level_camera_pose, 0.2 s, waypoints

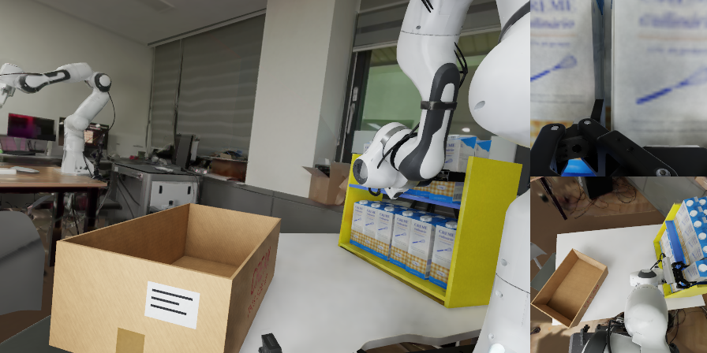R 574 -16 859, 93 -7 35, 35 -1 -94, 87. Camera 359, 1 7 100, 99 -12 0
R643496465593493535535499406087

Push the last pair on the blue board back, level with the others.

R643496464593493535535499406088
